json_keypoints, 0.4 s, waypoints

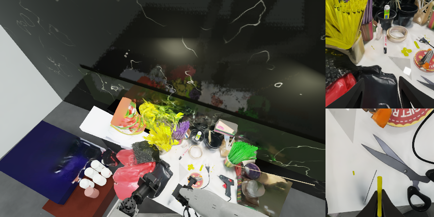R 266 -45 68, 11 -1 -99, -59 -81 -6, 5. L 343 89 183, 70 -56 -44, -63 -78 -1, 43. Base. Camera 160 60 1066, 57 0 -82, 1 -100 0
{"right": {"points": [253.1, -43.6, 187.5, 273.4, -34.7, 68.9, 258.8, -54.8, 67.5]}, "left": {"points": [258.4, 156.7, 235.9, 322.6, 64.4, 183.3, 362.5, 113.7, 183.7]}, "base": [0.0, 0.0, 0.000]}

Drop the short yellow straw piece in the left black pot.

{"right": {"points": [324.5, -88.1, 222.2, 385.1, -82.2, 118.4, 378.5, -100.8, 115.4]}, "left": {"points": [258.5, 156.7, 235.7, 322.4, 64.2, 182.9, 363.0, 114.3, 183.6]}}
